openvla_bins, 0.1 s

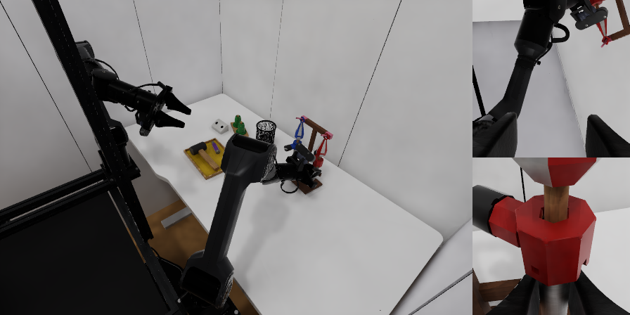R 278 45 881, 85 -2 53, 43 61 -67, 18. L -143 -108 676, 93 37 10, 27 -83 49, 41. Camera 696, 0 -75 -67

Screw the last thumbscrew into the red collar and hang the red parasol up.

128 128 128 128 128 128 0 128 128 128 128 128 128 103
